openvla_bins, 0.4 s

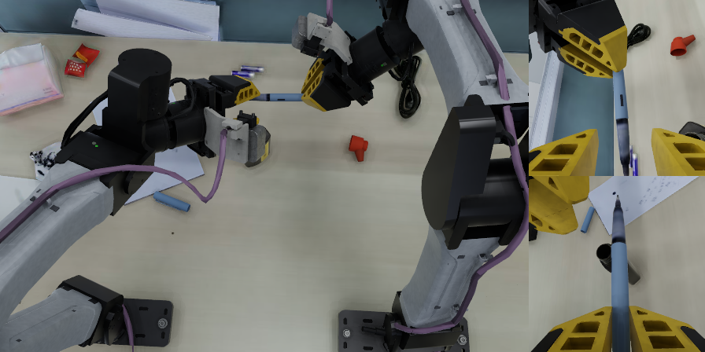R 67 -120 690, -72 38 58, 5 -80 59, 10. L -19 -97 664, 79 -27 55, -4 88 48, 36. Camera 796, 0 -29 -96

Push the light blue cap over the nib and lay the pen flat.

134 148 130 134 126 128 0 90 147 140 94 98 143 74
